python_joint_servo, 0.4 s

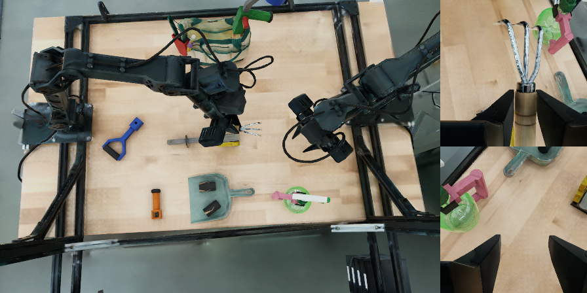R joints 29 63 50 -43 -3 -5, -142 -209 173, -31 48 -82, 83 56 1, 40. L joints -3 110 93 -35 20 3, -95 -40 186, -38 -55 -74, -92 31 25, 16. Camera -319 11 986, 22 -1 -98, -6 -100 -1
right.servo_j([0.504, 1.091, 0.878, -0.752, -0.047, -0.080])
right.gripper.move(0.040)
left.servo_j([-0.044, 1.913, 1.622, -0.618, 0.358, 0.052])
left.gripper.move(0.016)

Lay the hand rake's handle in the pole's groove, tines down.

right.servo_j([0.505, 1.091, 0.877, -0.746, -0.047, -0.080])
right.gripper.move(0.041)
left.servo_j([0.021, 2.387, 2.085, -0.931, 0.472, -0.111])
left.gripper.move(0.000)
